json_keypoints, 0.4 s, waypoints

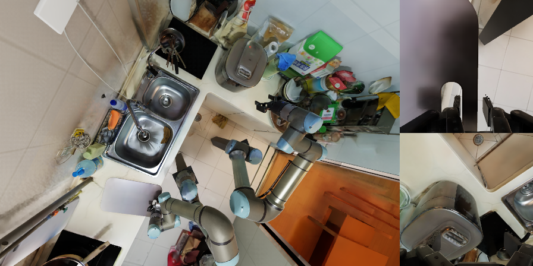R 378 -323 422, 48 1 -87, 1 100 2, 87. L -86 531 9, 0 -1 -100, -61 -79 1, 33. Camera 462 199 1233, -14 -15 -98, -39 -90 19
{"right": {"points": [320.0, -324.9, 527.0, 377.5, -376.8, 420.8, 379.0, -269.9, 423.2]}, "left": {"points": [-85.7, 531.7, 128.6, -102.0, 509.7, 8.7, -69.3, 552.0, 8.5]}}

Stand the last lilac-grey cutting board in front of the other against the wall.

{"right": {"points": [320.0, -324.9, 527.0, 377.5, -377.1, 420.8, 379.0, -269.6, 423.3]}, "left": {"points": [-84.0, 534.1, 121.5, -90.1, 525.3, 1.6, -77.9, 541.1, 1.5]}}
